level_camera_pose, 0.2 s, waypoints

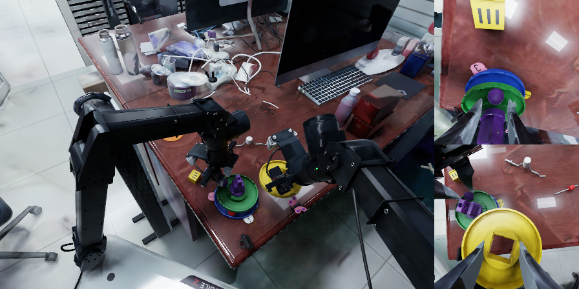R 169 495 323, -23 87 44, 89 0 46, 48. L 23 582 374, 14 99 -8, 53 -1 85, 37. Camera 654, 0 75 66, 100 0 0
R542624331477587544589500546048 L506646343514599492553499585037

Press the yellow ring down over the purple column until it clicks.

R542624331477587544589500546004 L506649344513599492553500585038
